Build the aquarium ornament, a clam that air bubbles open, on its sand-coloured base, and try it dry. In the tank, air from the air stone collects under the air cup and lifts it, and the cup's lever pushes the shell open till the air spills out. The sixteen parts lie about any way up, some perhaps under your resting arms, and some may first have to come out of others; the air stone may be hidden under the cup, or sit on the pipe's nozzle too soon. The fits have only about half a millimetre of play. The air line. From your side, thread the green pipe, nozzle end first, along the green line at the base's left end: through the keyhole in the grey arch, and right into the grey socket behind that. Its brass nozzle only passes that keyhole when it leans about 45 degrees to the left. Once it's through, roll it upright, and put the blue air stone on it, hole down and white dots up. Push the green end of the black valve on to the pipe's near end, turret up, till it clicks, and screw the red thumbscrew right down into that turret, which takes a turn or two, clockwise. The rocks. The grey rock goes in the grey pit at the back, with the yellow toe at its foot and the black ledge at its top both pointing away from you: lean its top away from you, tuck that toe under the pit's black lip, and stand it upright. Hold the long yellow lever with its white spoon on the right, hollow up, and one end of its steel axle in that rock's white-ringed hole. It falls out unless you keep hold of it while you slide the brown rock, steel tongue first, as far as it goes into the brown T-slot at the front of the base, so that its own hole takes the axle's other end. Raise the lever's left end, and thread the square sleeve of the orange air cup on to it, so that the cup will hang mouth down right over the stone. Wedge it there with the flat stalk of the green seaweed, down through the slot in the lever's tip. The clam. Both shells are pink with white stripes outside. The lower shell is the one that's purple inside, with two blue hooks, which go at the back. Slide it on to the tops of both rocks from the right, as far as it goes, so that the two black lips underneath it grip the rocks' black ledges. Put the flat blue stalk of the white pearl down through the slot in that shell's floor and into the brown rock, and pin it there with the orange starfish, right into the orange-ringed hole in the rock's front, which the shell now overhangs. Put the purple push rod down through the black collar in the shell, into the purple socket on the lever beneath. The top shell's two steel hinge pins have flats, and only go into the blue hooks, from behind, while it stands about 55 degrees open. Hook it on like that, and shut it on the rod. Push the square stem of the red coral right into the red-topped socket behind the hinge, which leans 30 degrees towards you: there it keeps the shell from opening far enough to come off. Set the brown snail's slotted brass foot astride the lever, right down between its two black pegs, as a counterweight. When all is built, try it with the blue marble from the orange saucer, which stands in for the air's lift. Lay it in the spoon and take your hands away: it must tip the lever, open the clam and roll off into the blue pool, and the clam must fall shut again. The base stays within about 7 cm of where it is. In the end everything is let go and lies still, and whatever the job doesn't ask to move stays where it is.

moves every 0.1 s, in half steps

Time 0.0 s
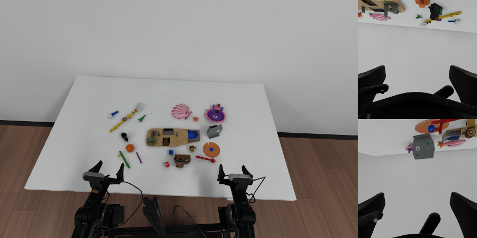C555 R568718339499522598400492501100 L429714341518518597402511516100

R519502507486510497500 L500514508478498497460
R538502511472520496500 L501526515458496496460
R565498519457532492500 L504542526430490492460
R581494523451536489500 L504550534415484486460
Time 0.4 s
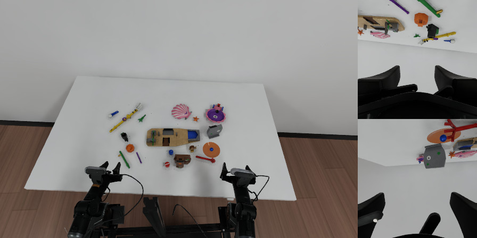C555 R574719340511538592401496514100 L429720343517543589402515511046

R583496524453534491500 L505556538411478483472
R554496515468522495500 L503542530437478489489
R552498514472520496500 L505546532433474488500
R535498508482514498500 L505560540423468488500
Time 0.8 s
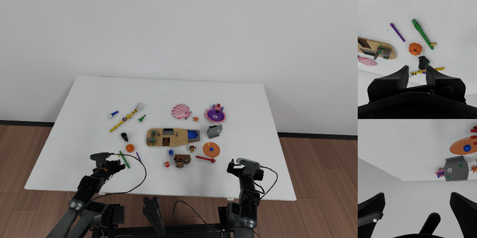C555 R584719343524555580404503527100 L430729348511576564403522491026

R523496507488510497500 L509574547411462485500
R510494502496504499500 L511580548413456484500
R503496503 L512582546417452485500
R501494502 L509576539429454489500
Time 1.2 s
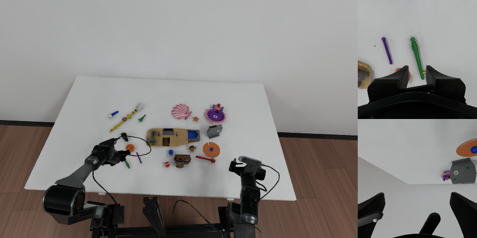C555 R586719343527557577405504530100 L431742357506597522409515460026

R501494504 L510568535440456492500
R501496502 L510564521464472496500
L510562511481484495500
L507540504493492496500
